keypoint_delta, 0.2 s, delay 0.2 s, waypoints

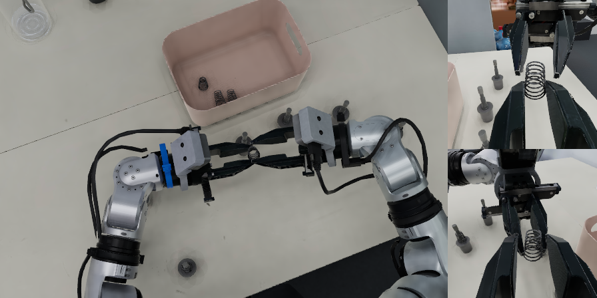R 52 781 252, -96 26 -5, -4 2 100, 25. L 36 798 251, 98 6 21, 21 -1 -98, 17. Camera 954, 0 95 31, 100 0 0

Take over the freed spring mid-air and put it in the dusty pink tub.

R495500500499504521501504480 L500499500496502514502502487
